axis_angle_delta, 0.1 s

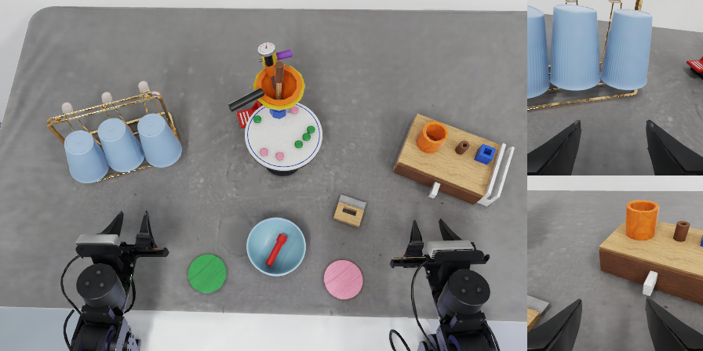R 245 -290 102, 94 5 -33, 5 -100 -1, 48. L 250 286 111, 96 -3 -29, 0 -99 12, 48. Camera -2 2 976, 37 3 -93, 2 -100 -2

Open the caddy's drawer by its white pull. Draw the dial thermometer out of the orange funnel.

right position: 1.2 -0.7 0.3; rotation: 0.17 0.48 -0.86 5.6; gripper: 4.2
left position: 2.0 -2.4 3.6; rotation: 0.12 -0.39 -0.91 8.2; gripper: 4.2
